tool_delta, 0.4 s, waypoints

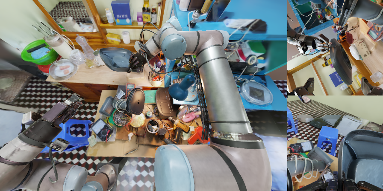R -98 403 351, -74 66 -17, -38 -19 90, 8. L -277 323 128, 42 19 89, -50 87 5, 88. Camera 790, -1 91 41, 100 2 0

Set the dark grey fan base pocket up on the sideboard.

R569418467511541488492 L499467531553498473500
